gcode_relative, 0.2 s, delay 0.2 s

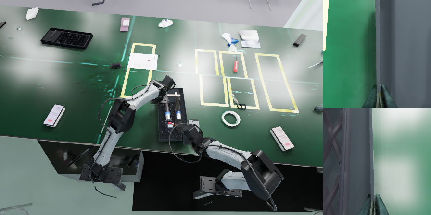R 255 -137 42, 62 12 -77, 13 -99 -4, 3. L 459 62 45, 33 8 -94, 13 -99 -4, 3. Camera -139 7 973, 51 2 -86, 9 -100 3

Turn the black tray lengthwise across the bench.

T1 G91 G1 X-12.7 Y6.1 Z-0.5 A-0.3 B0.3 C-4.7 S0.0
T2 G91 G1 X2.0 Y-15.4 Z-0.1 A0.2 B0.4 C-5.0 S0.0
